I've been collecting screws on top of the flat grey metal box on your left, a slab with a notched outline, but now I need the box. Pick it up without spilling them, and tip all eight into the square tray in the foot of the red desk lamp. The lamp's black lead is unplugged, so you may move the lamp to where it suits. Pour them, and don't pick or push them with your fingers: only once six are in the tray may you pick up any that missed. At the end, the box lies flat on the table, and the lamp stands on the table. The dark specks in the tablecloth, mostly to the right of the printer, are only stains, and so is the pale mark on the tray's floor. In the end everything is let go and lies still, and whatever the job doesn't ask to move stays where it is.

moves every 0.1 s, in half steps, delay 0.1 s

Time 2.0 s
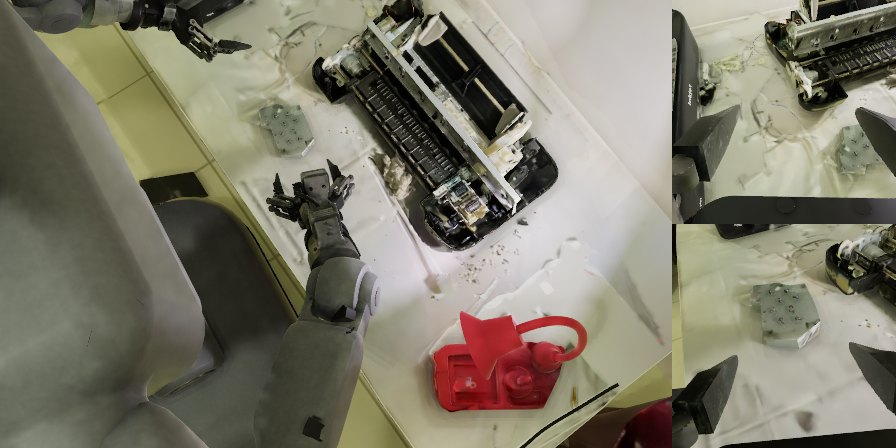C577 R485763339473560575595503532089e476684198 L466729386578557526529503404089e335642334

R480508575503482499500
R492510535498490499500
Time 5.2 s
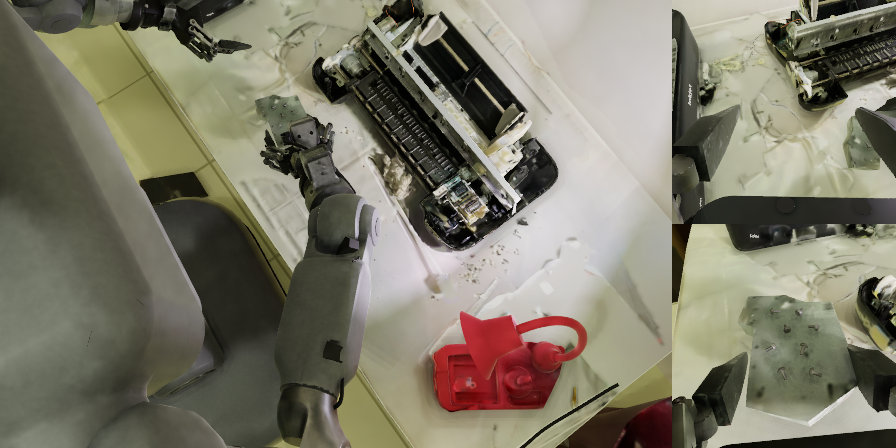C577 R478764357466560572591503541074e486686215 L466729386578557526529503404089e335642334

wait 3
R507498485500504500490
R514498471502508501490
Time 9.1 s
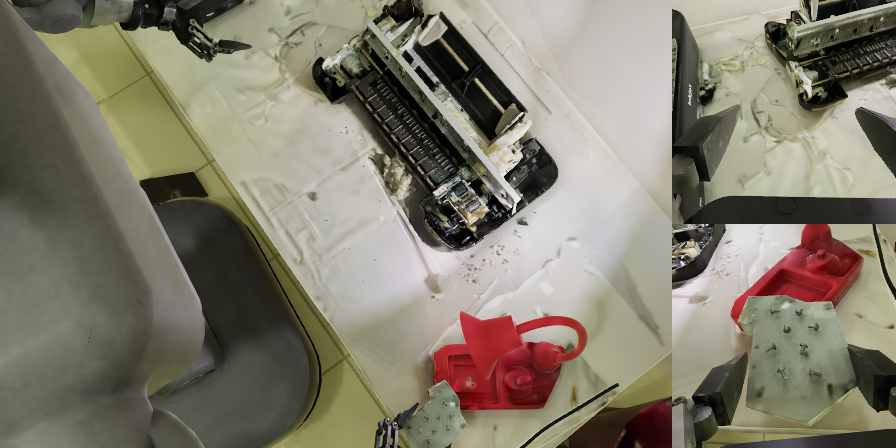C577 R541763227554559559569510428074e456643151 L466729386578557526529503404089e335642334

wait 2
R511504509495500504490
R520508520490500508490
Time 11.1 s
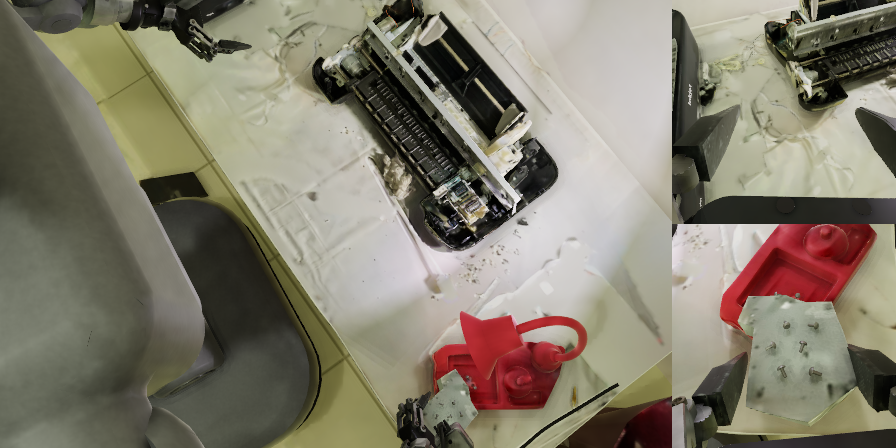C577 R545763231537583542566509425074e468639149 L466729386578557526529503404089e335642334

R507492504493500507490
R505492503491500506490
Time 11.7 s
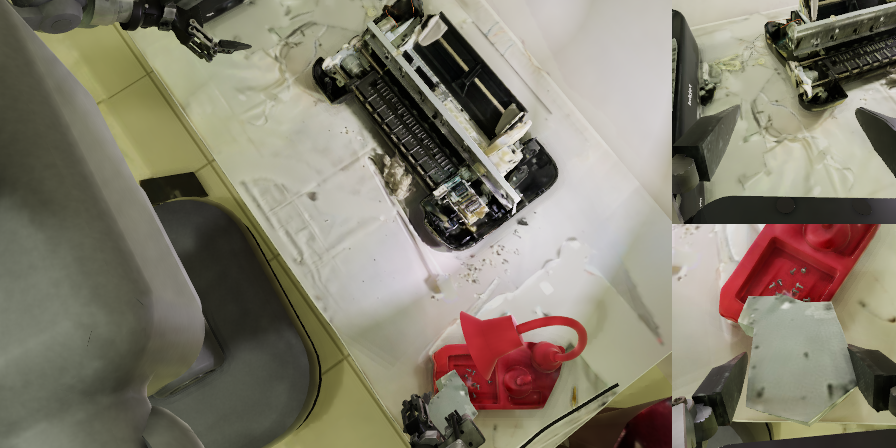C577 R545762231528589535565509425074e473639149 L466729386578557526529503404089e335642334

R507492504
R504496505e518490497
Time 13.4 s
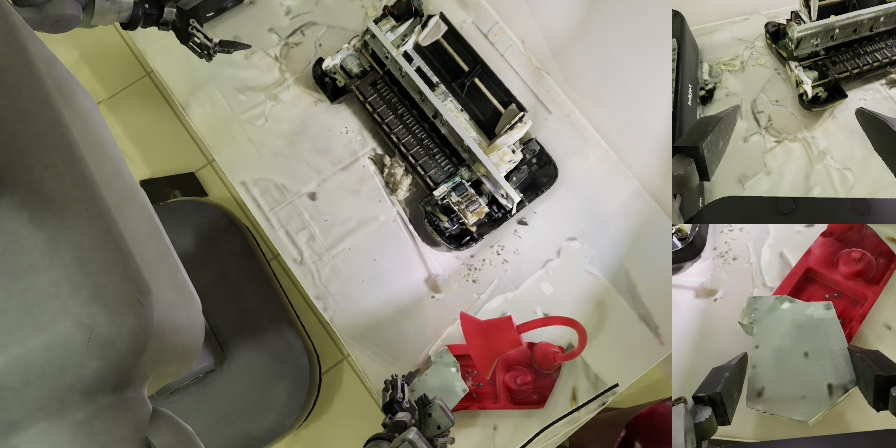C577 R539759241545578544567504426074e464641150 L466729386578557526529503404089e335642334

R444524583519502479490
R454528587515502484490
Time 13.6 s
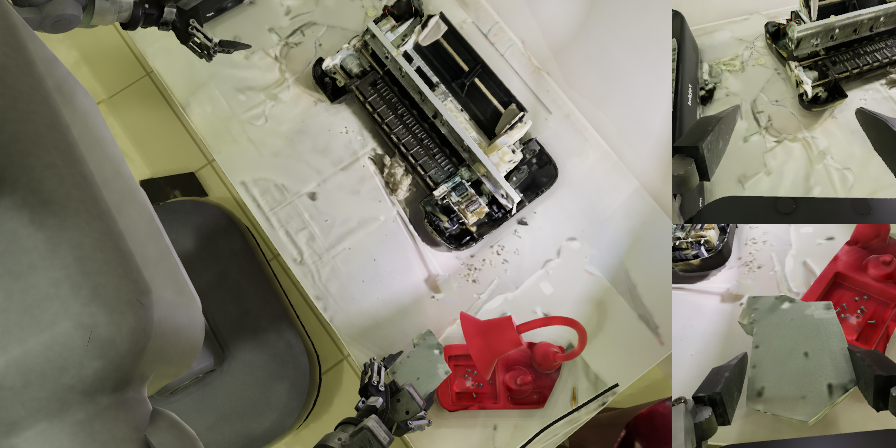C577 R534760249552570549567503426074e457647153 L466729386578557526529503404089e335642334

R469538575512502489490
R478548560511502490490
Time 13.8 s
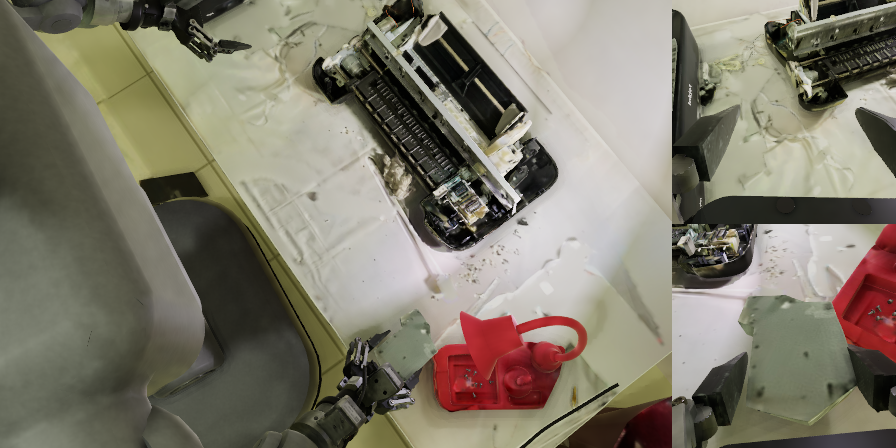C577 R530762255556565552567502426074e453652157 L466729386578557526529503404089e335642334

R491550532504502493490
R494548517
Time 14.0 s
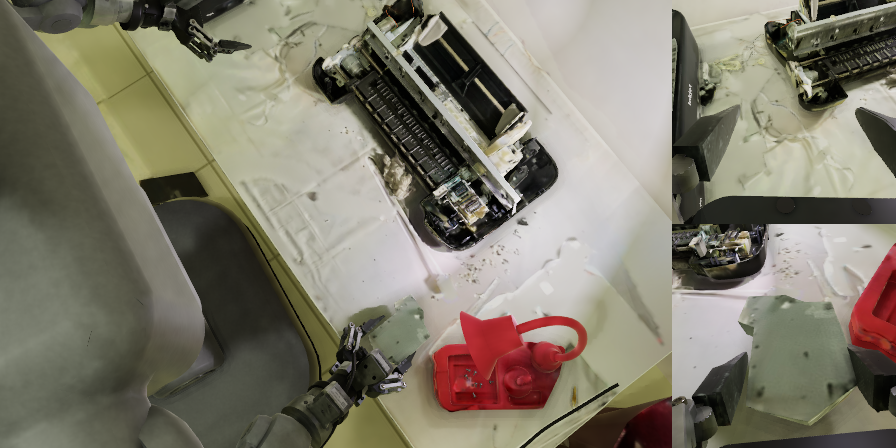C577 R529766262558561554567503425074e451658162 L466729386578557526529503404089e335642334

R500536507
R498530506
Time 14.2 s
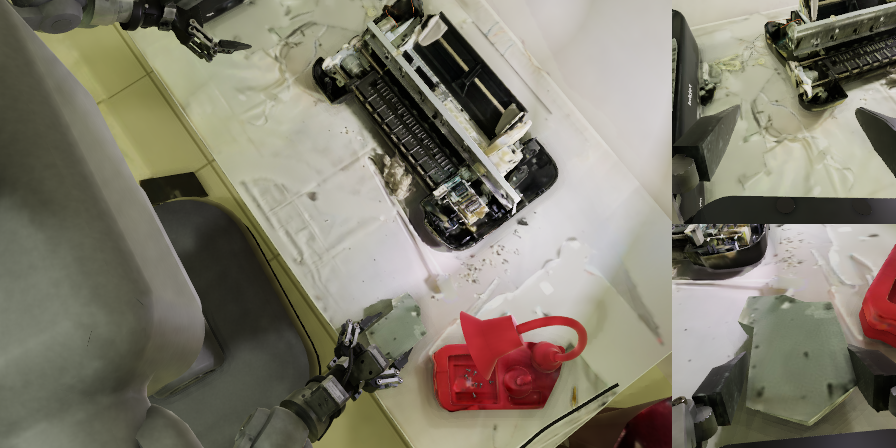C577 R528771264559560554566502425074e450662166 L466729386578557526529503404089e335642334

R498518503
R498506503
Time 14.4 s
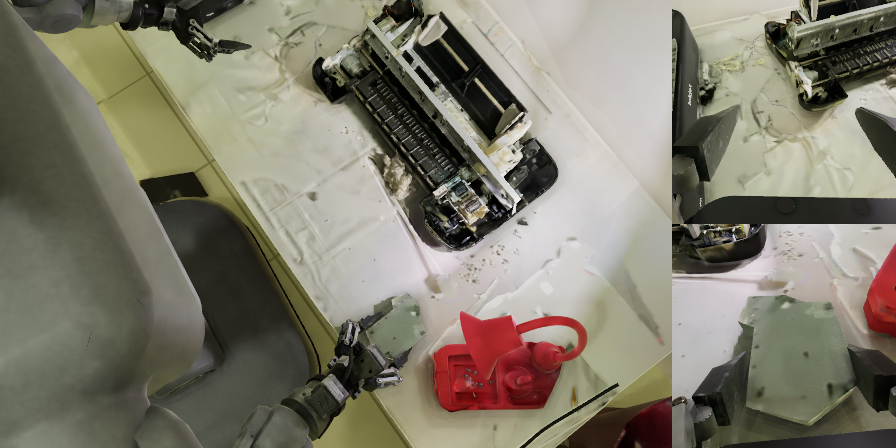C577 R528774264559560554566502425074e450664167 L466729386578557526529503404089e335642334

hold
hold
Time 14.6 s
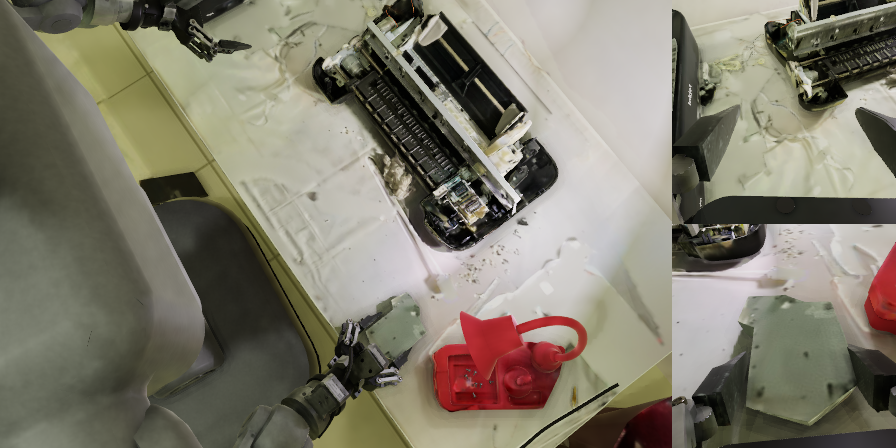C577 R528774264559560554566502425074e450664167 L466729386578557526529503404089e335642334

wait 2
R497500501503500499515
R497500501501500498515
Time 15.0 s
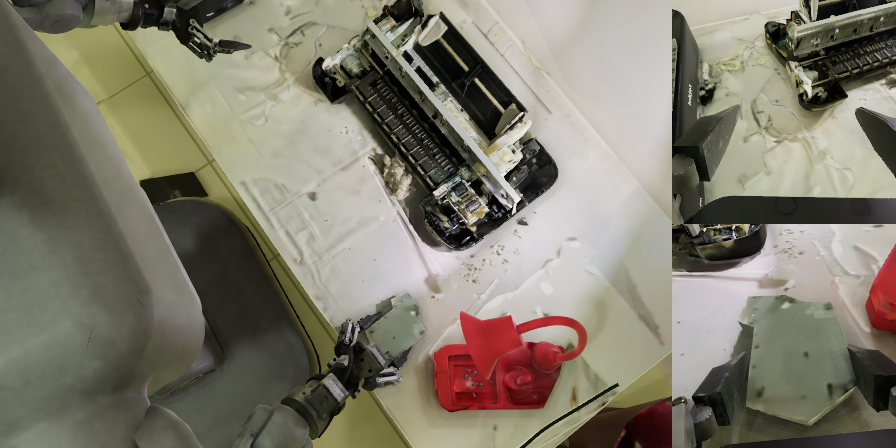C577 R528774264559560554566502425075e450664168 L466729386578557526529503404089e335642334

R494482494500500500513
R491462492499500502506
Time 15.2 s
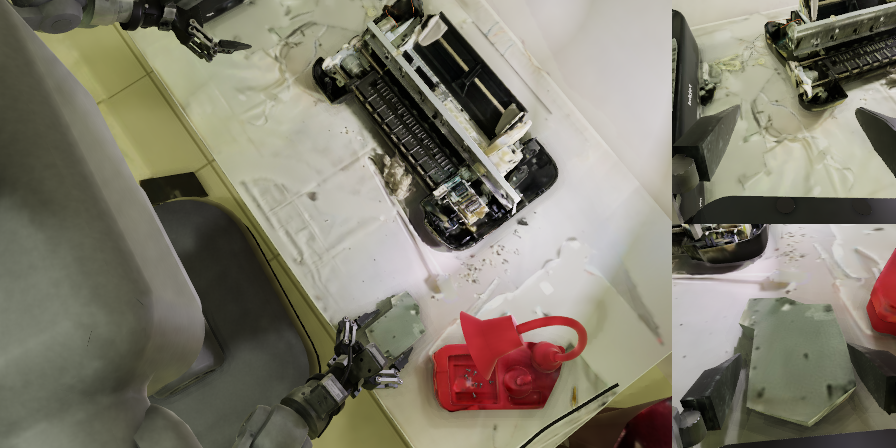C577 R528774264559559554566502425085e450664167 L466729386578557526529503404089e335642334

R492432478
R492414469
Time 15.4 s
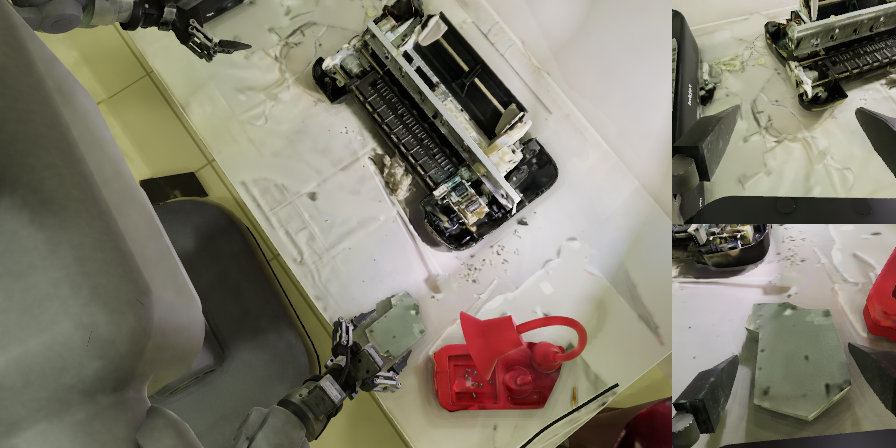C577 R527769263559560554566502425088e449660164 L466729386578557526529503404089e335642334

R496424440
R499442421
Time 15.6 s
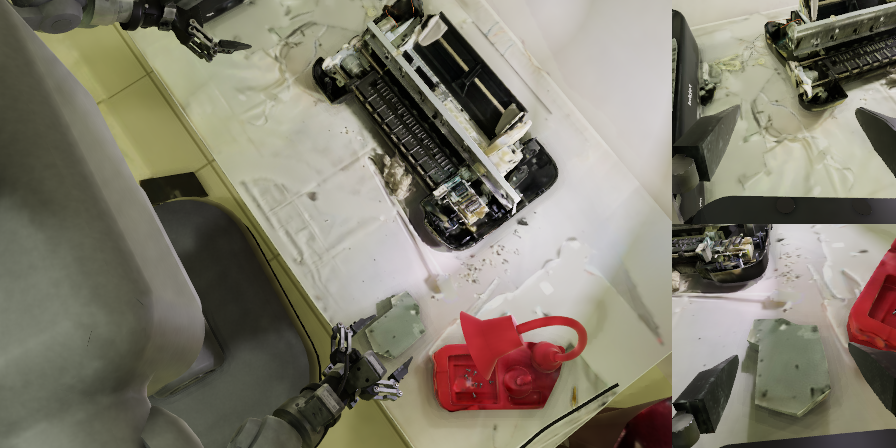C577 R526761260559560554566503425088e450654159 L466729386578557526529503404089e335642334

R502462423
R500472441
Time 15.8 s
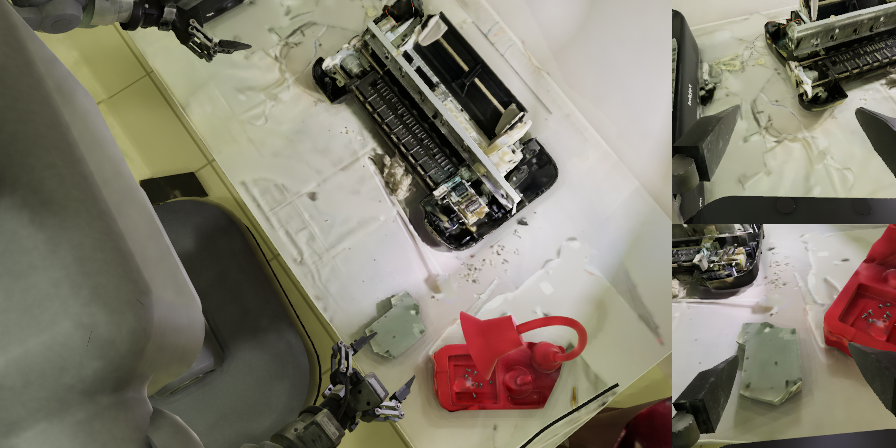C577 R526756252559560554566503425088e451646154 L466729386578557526529503404089e335642334

R502486468
R501496487
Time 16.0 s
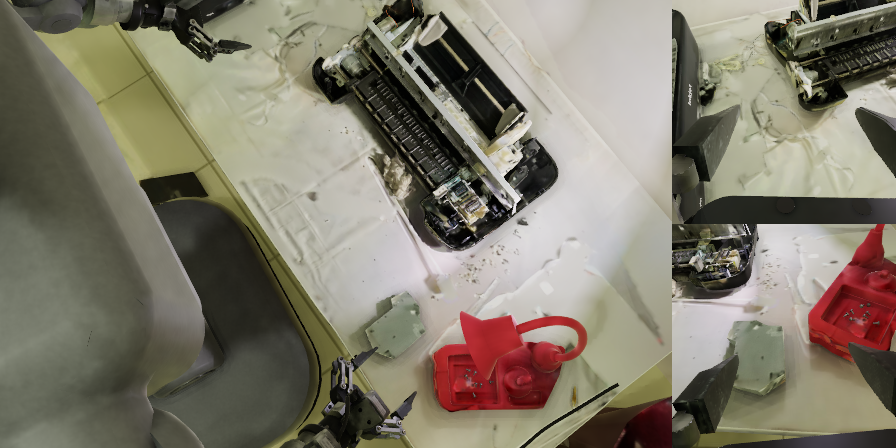C577 R526754247559560554566502425088e452642151 L466729386578557526529503404089e335642334

hold
hold
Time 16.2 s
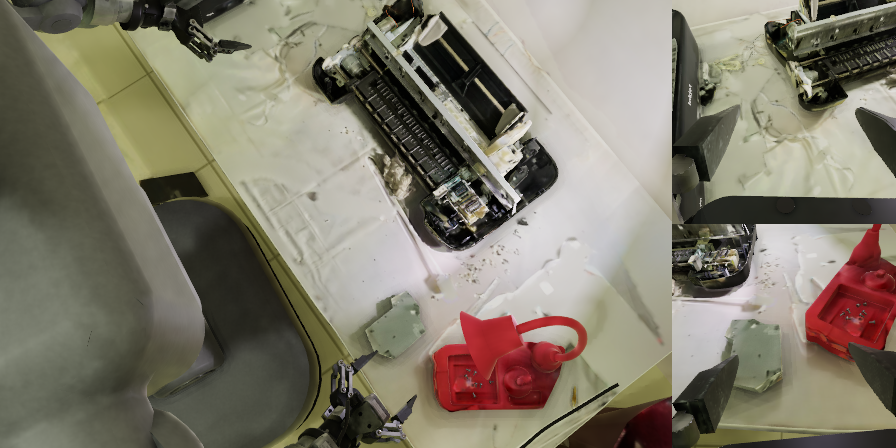C577 R526753246559560554566502425088e452641151 L466729386578557526529503404089e335642334

hold
hold
hold
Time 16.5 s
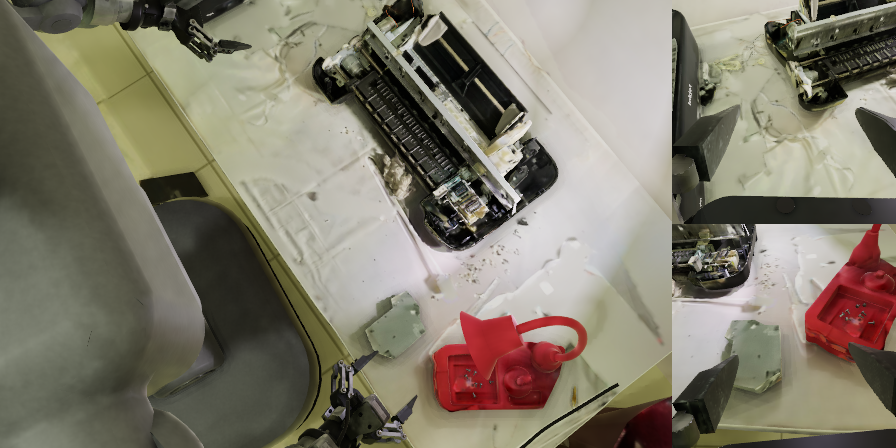C577 R527753246559560554566502425088e452641150 L466729386578557526529503404089e335642334

hold
hold
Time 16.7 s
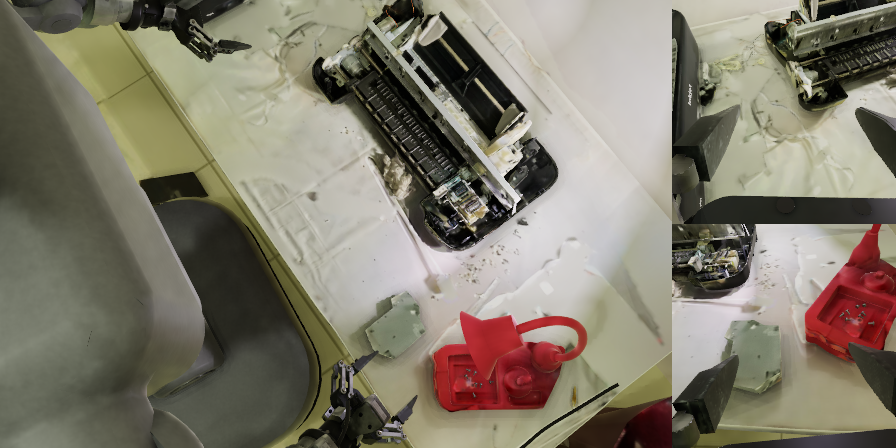C577 R527753246559560554566502425088e452641150 L466729386578557526529503404089e335642334

hold
hold
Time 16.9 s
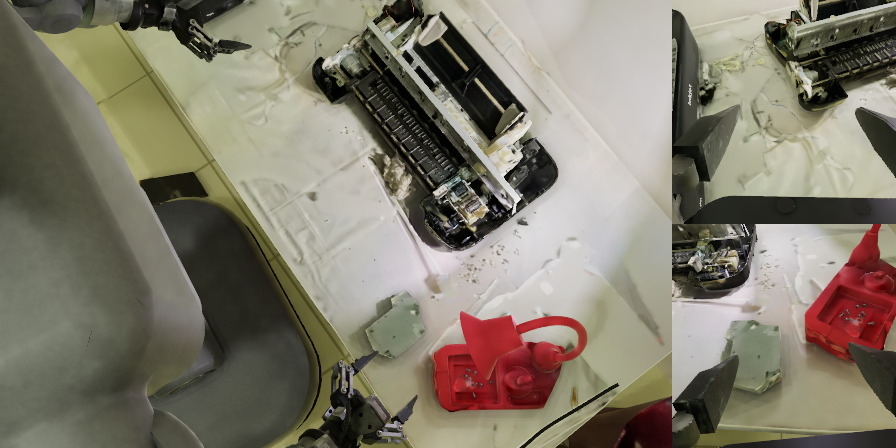C577 R527753246559560554566502425088e452641150 L466729386578557526529503404089e335642334

hold
hold
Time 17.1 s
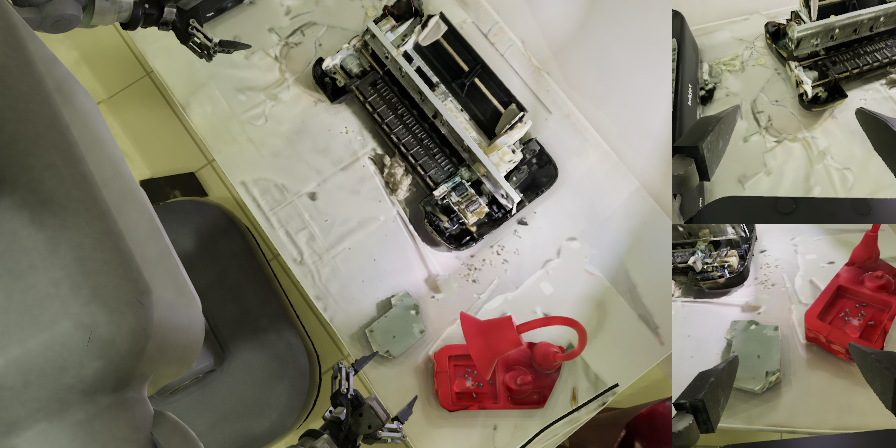C577 R527753246559560554566502425088e452641150 L466729386578557526529503404089e335642334

hold
hold
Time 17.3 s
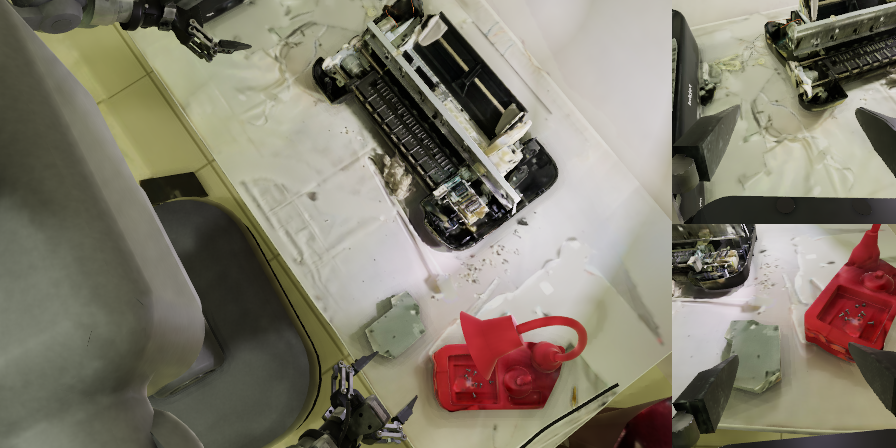C577 R527753246559560554566502425088e452641150 L466729386578557526529503404089e335642334

done
